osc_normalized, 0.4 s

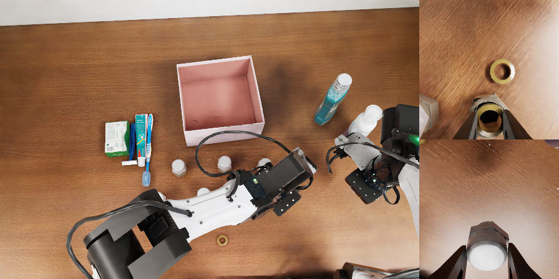R 216 -301 104, 3 -2 -100, 55 -84 3, 31. L 238 -145 39, 30 -41 -86, -81 -59 0, 19. Camera 18 17 894, 37 0 -93, -4 -100 -2

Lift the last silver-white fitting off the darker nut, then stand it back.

[0.000, 0.000, 0.000, 0.000, 0.000, 0.000, 0.60, -0.007, 0.001, -0.001, 0.006, -0.003, 0.000, 0.77]
